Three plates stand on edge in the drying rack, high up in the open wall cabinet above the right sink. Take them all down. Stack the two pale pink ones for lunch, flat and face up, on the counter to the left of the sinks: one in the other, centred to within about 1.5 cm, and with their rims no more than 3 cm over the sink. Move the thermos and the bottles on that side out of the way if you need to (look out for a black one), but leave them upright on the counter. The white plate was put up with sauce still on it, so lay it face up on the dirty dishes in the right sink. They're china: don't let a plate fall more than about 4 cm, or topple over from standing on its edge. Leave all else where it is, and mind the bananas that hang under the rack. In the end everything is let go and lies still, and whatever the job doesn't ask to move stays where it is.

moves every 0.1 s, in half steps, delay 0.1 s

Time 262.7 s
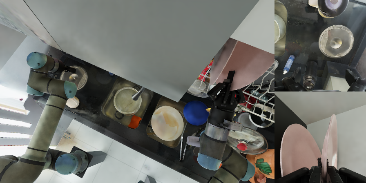C573 R578638311521458588597520487006 L392760366507596529403500523087

R500498500500500500494
R500498500500500500494
hold
R500496500
R502494499497500499494
R500488500
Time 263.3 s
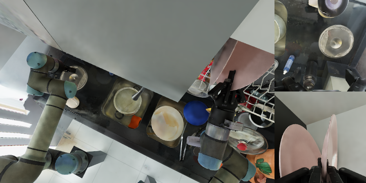C573 R578638311521458588597520487006 L392760366507596529403500523087

R499480498
R495472498504500500494
R494468496508500498494
R490464494513502496494
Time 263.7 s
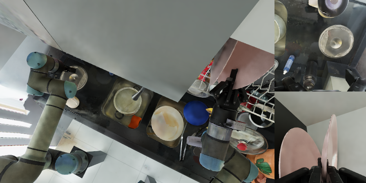C573 R577633310521457588597520487006 L392760366507596529403500523087

R488464490516504492494
R485466483520508490494
R482470477522510489494
R478476468526510489494
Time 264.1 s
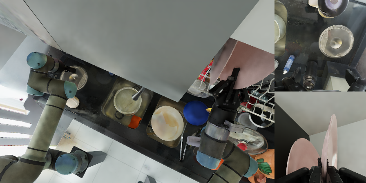C573 R575627307522446581598516485006 L392760366507596529403500523087

R475480463530510488494
R483490475519506493494
R494498492507502496494
hold
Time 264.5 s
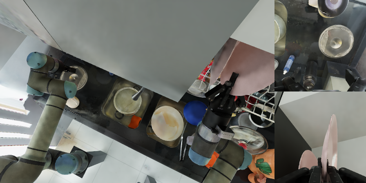C573 R572624303522435573598513483006 L392760366507596529403500523087

hold
hold
hold
R489500478511504495494
R476500456522508491494
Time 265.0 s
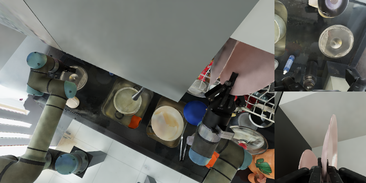C573 R571624300521431570598512482006 L392760366507596529403500523087

R466504434531512487494
R462510432531512487494
R459518424531512487494
R456522424530512488494
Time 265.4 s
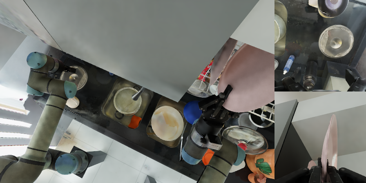C573 R565625289519419555597508477006 L392760366507596529403500523087

R451530422528516484494
R443532421526520481494
R434546428520522477494
R426554436515524477494
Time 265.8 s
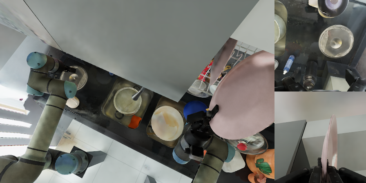C573 R553633273514408537594500465006 L392760366507596529403500523087

R418566446510526475494
R415572455507528474494
R416584465503528474494
R415590472499528476494
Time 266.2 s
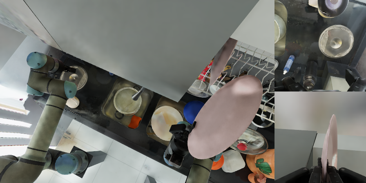C573 R538647265504405531585487449006 L392760366507596529403500523087

R416600483496528478494
R417604489494528478494
R416608497491526478494
R413610500487526478494
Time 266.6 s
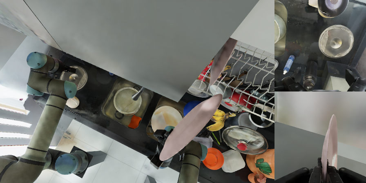C573 R524664263497406534573475437006 L392760366507596529403500523087

R411612505484524477494
R409612509483522475494
R407612514482518473494
R405612520480516472494
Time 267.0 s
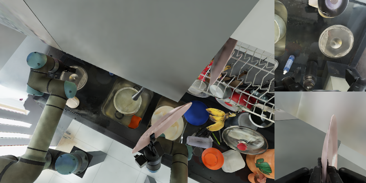C573 R506687265487412546556455431006 L392760366507596529403500523087

R404614527475512472494
R406614530473510473494
R407614537472506474494
R409614542470504475494
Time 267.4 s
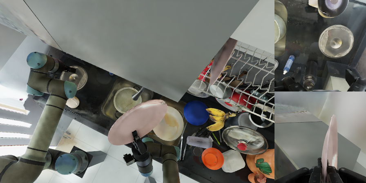C573 R490705270477422559544438435006 L392760366507596529403500523087

R414614551465502475494
R418616556464502476494
R423616562463500478494
R425616566464500480494
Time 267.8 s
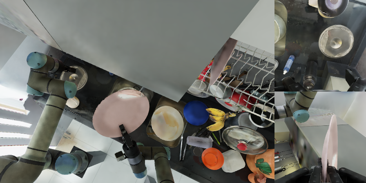C573 R474729282467445576531417454006 L392760366507596529403500523087

R430614570462500481494
R430612570462500481494
R434612570462498481494
R436614569462498481494
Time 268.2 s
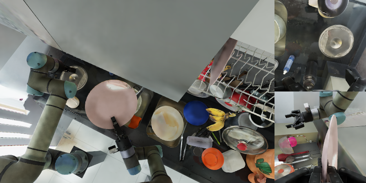C573 R461750295461470587520405476006 L392760366507596529403500523087

R440614569462500481494
R440614569460500482494
R444614567461500484494
R448614566461500484494
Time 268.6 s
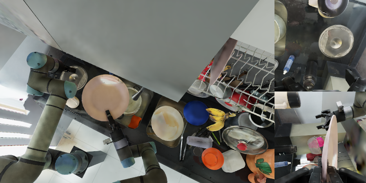C573 R450771308459497591509400501006 L392760366507596529403500523087

R451614564463502483494
R453612563463502483494
R454612560463502484494
R455610558465502484494
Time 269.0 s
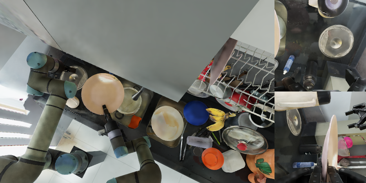C573 R442792320461524589499403525006 L392760366507596529403500523087

R457604552465502484494
R459600549468502485494
R463592543469502486494
R466588539471502487494
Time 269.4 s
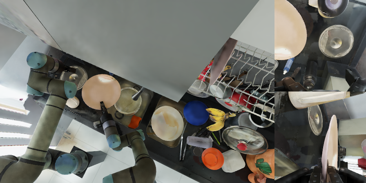C573 R436808328465543583491410543006 L392760366507596529403500523087

R468572529476500487494
R469562524480498490494
R481534511488496495494
R491514504
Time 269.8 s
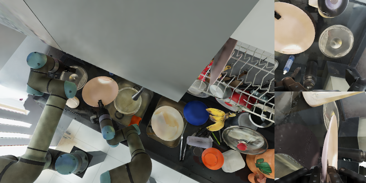C573 R430820333468556576485417555006 L392760366507596529403500523087

hold
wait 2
R495500504
R493500508
R479504521
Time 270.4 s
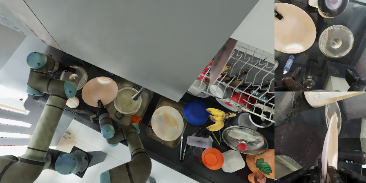C573 R430820333467556576485417554006 L392760366507596529403500523087

R470508530
R458510545
R453512550
R450512553
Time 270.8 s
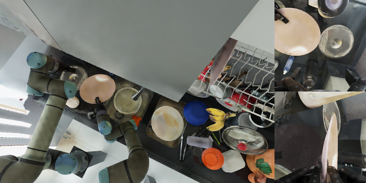C573 R423821341467556576485417554006 L392760366507596529403500523087

R453514550
R464518540
R473522527
R486526513
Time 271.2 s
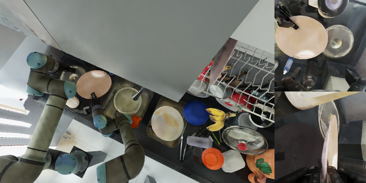C573 R416824348467556576485417554006 L392760366507596529403500523087

R494526505
R498520501
R498512501
R498504501499500498516
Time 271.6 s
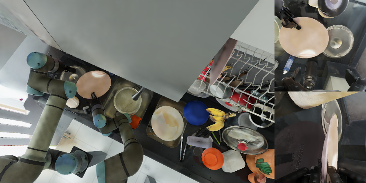C573 R416828349467556576485417554006 L392760366507596529403500523087

R499504498499500498516
R499502498499500498516
R497498499500500500506
hold
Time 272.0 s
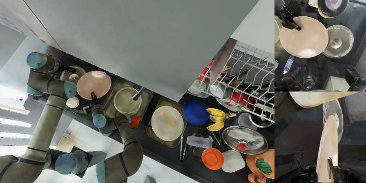C573 R416828349468557576485418555022 L392760366507596529403500523087

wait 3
R501500497
R502504495497500499500
R503510483493500499500
R504516476488500499500
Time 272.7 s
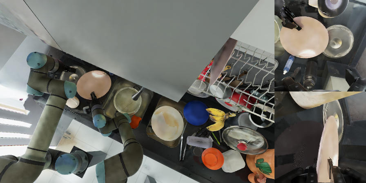C573 R416829347468559574484419557022 L392760366507596529403500523087

R506520466486500498506
R507520465486498498506
R508516461486498498506
R508514461488500497500
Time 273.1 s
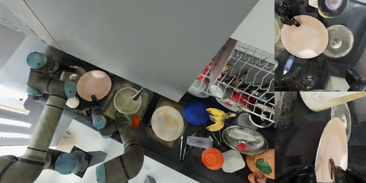C573 R417832341469565569483425564027 L392760366507596529403500523087

R509510460490502498500
R507508459490500498500
R507498459493500499500
R506488457
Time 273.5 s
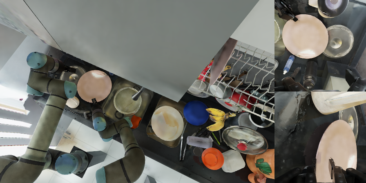C573 R418832334470569565482429568028 L392760366507596529403500523087

R507488465
R506488475
R504496489
R501500493
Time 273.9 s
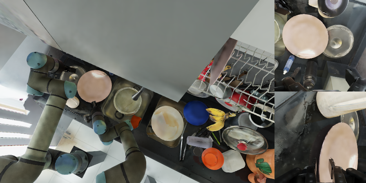C573 R419830330470569565482429568028 L392760366507596529403500523087

R501502497
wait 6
R502484495
R505466491
R521438483502504504500
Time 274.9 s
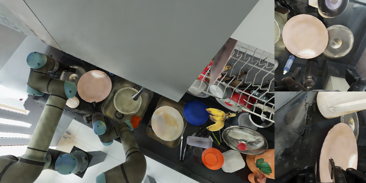C573 R420828329470570565482429568028 L392760366507596529403500523087

R533426482503508510500
R553410481505512515500
R559402480506514517500
R571392476508516521500
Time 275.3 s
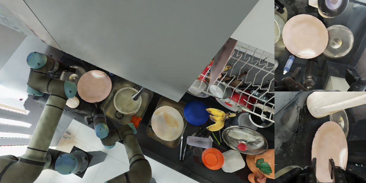C573 R428813325469565569492426567028 L392760366507596529403500523087

R575388477509518522500
R582384476511520526500
R582380476511520526500
R585378474511520526500
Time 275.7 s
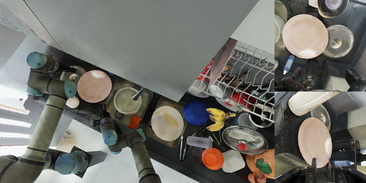C573 R444789319468555577515422561028 L392760366507596529403500523087

R587378473513520527500
R591378471513520527500
R591376471514520529500
R592374470516520528500
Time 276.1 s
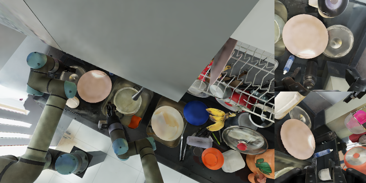C573 R460766314470542586536422551028 L392760366507596529403500523087

R593376468516520528500
R595376467516520528500
R595374467517520530500
R595376467519520529500
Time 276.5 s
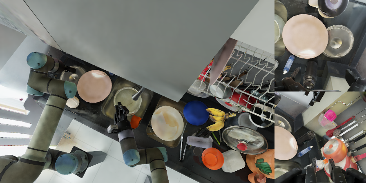C573 R478743308476528593556426537028 L392760366507596529403500523087

R595376467519520529500
R597376466520518528500
R597376466520518528500
R599376465520518528500
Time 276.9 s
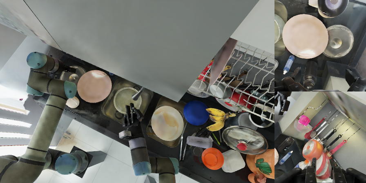C573 R496720301483512598572434520028 L392760366507596529403500523087

R598378463520518528500
R600376462519518526500
R598378463521518525500
R599378465521518525500
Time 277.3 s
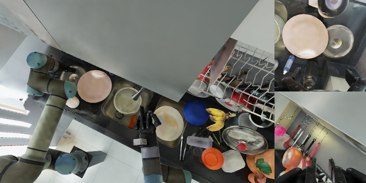C573 R514698295494497600584446503028 L392760366507596529403500523087

R599382465521518525500
R598382468520516523500
R597384470519516524500
R597388479518514523500
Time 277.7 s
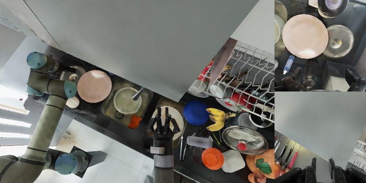C573 R530679289505485599590458489028 L392760366507596529403500523087

R596392482518514523500
R594400496517512521500
R592404506515510522500
R583416520511506519500
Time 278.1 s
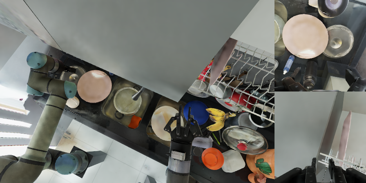C573 R547659288516476596594473478028 L392760366507596529403500523087

R576424528511502517500
R561442535508500516500
R553454536507500514500
R531476523502500508500
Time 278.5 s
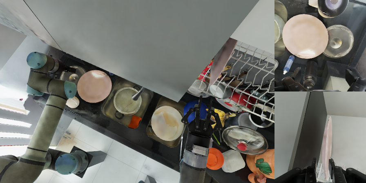C573 R559648293519473594596485476028 L392760366507596529403500523087

R514490511
hold
hold
hold
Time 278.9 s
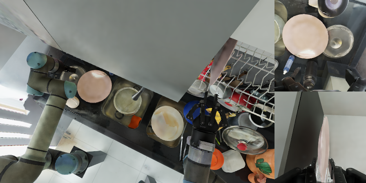C573 R561647295519473594596486476028 L392760366507596529403500523087

R503496512500496500500
R504494522499494498500
R507488546499490498500
R509484560499488498500
R509482569498488501500
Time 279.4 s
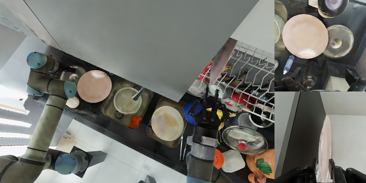C573 R562644303513473595597485482028 L392760366507596529403500523087

R509482564499490503500
R511486550503494512500
R518488538509498518500
R521490525511500523492
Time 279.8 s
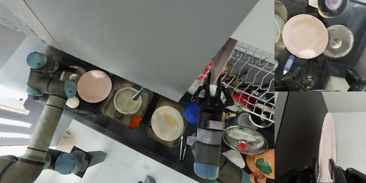C573 R564642311511472595599491486028 L392760366507596529403500523087

R522488523512500525492
R520490519510500524490
R520492517511500522500
R514494511507500514480
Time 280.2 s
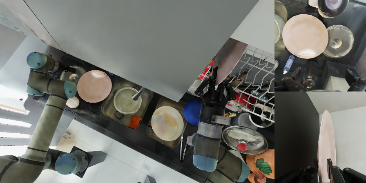C573 R568640315516468593599507485017 L392760366507596529403500523087

R511496508504500509482
R504498505502500504483
R502500504501500502493
R500500500500500500493
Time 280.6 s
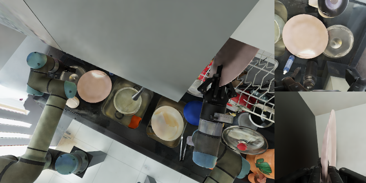C573 R569639316517466592598511485007 L392760366507596529403500523087

R500500500500500500493
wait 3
R500496500498500501493
R502492499496498502493
R500482500
R499476498496498502493
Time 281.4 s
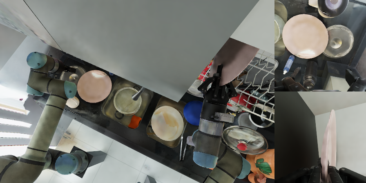C573 R569638316517468593598512486007 L392760366507596529403500523087

R496466495
R495464494500500500493
R492456488505500497493
R490456485509500496493
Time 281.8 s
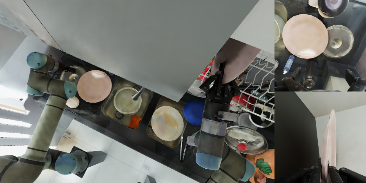C573 R569632315517468593598512486007 L392760366507596529403500523087

R487458478513500494493
R484462472516502492493
R482468462520504490493
R477472453524506490493
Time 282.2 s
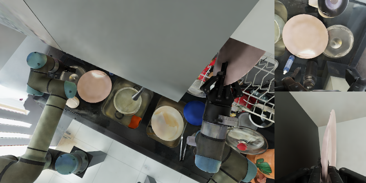C573 R566624310516457589599508486007 L392760366507596529403500523087

R471484445526506489493
R467490441531508490493
R462500432531508487493
R462506427534508488493
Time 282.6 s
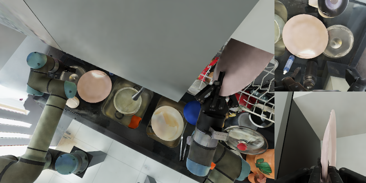C573 R560623298516439578598504482007 L392760366507596529403500523087

R459516420533510486493
R455520417535512485493
R450528415531516481493
R449534418529520477493
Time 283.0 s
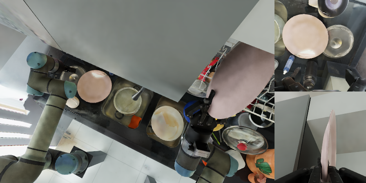C573 R551628283514423562597497474007 L392760366507596529403500523087

R443550423523526473493
R436560429519530471493
R431574440509532469493
R430580447507534468493
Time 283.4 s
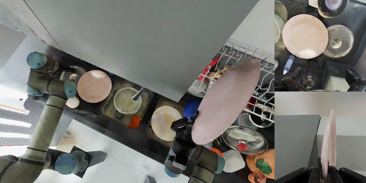C573 R541637272510415552590485458007 L392760366507596529403500523087

R430594461501534470493
R429604468498534472493
R430614479491532473493
R429618481489532472493
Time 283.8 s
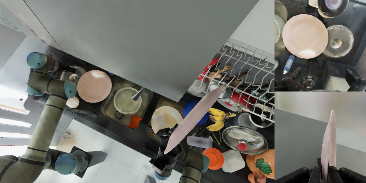C573 R528656266505414551574469440007 L392760366507596529403500523087

R422618487488528470493
R418620491486526471493
R412618498484520468493
R407618501482518469493
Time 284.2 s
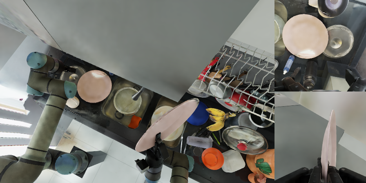C573 R513678264499419558556451433007 L392760366507596529403500523087

R405618511480512468493
R402618519476508469493
R406618530473502471493
R407618532472500474493
